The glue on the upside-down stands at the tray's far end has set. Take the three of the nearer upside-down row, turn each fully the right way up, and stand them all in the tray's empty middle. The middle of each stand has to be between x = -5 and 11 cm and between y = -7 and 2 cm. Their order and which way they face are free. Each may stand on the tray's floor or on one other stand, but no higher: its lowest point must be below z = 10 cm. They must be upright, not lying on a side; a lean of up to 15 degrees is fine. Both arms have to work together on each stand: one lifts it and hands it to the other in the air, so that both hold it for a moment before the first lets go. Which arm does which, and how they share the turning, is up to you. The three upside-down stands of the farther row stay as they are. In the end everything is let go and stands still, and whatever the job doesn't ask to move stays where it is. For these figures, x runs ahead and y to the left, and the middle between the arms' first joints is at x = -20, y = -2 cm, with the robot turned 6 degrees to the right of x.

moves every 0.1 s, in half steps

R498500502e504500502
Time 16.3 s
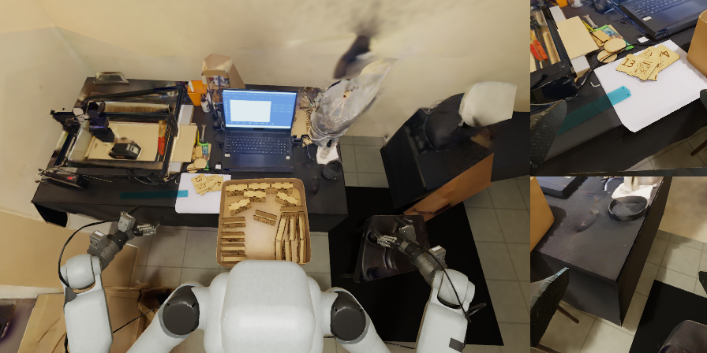C567 R617739306471558576594501535101e606713166 L393737316534557575591501458100e392714174

R493498509500496500500e513498509
R486496523500490498500e528494521
R479492534500486498500e541490532
R470490543500484498500e551486541
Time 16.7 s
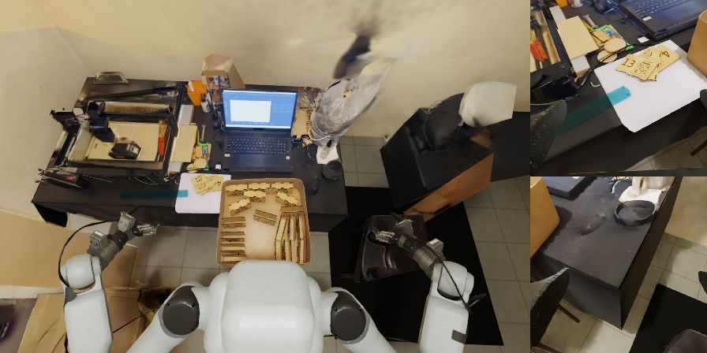C567 R613738311466559574591500542101e611711170 L393737316534557575591501458100e392714174

R461490551498480496500e559482554
R455490558498476496500e566478566
R446488563498472496500e569472579
R436488566499470494500e570468591
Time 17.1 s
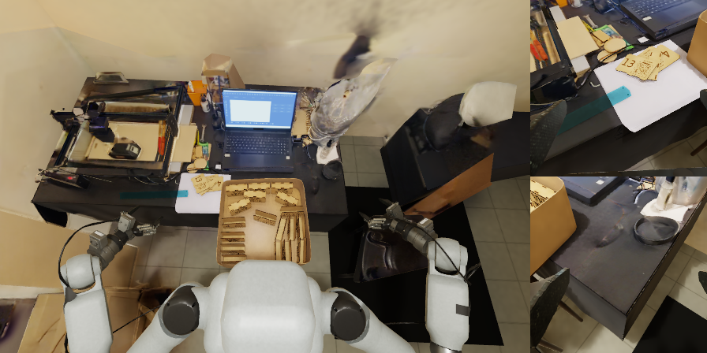C567 R603736323455561566582498557101e625706185 L393737316534557575591501458100e392714174

R425490570499468492500e567462603
R415490571497466492500e564458614
R407492570495464491500e557452628
R398494565495462489500e546448637
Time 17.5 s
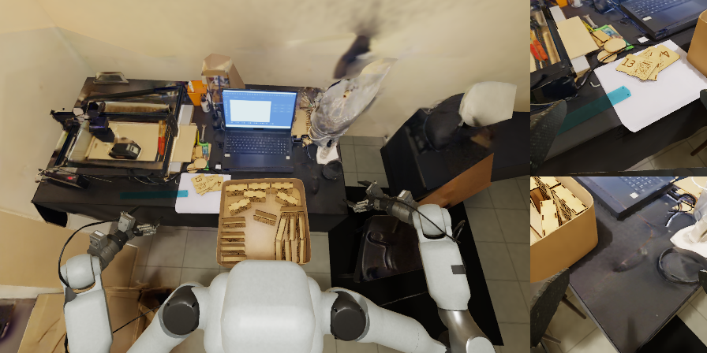C567 R585734337445566551565495576101e637697209 L393737316534557575591501458100e392714174

R390496560495462488500e533444642
R381498553495462488500e519440646
R373504547495460486500e504438653
R368510540495460486500e488436654
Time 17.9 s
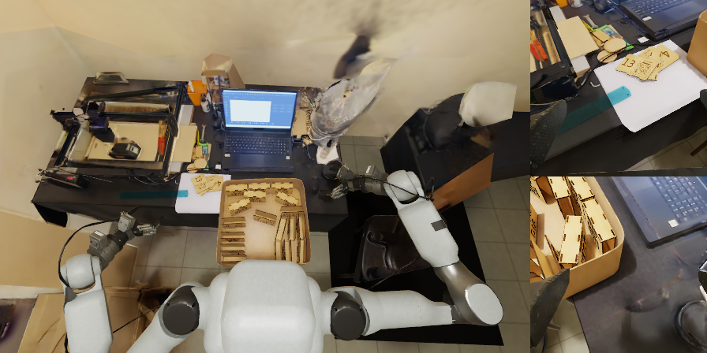C567 R559734347439573532540493591101e640685239 L393737316534557575591501458100e392714174

R369510530495462484500e470434652
R367514522495462484500e454436646
R364518512496462482500e439438643
R369524502496464482500e426440634
